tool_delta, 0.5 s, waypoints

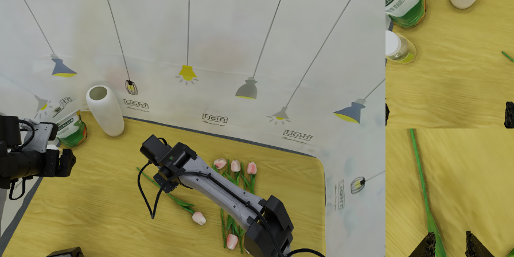R -48 777 256, -8 98 17, 73 -5 68, 28. L -356 625 257, 3 89 46, 100 0 -6, 94. Camera 895, 2 87 50, 100 -2 0

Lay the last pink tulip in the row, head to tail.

R497466529508490486501 L501500500500499500500
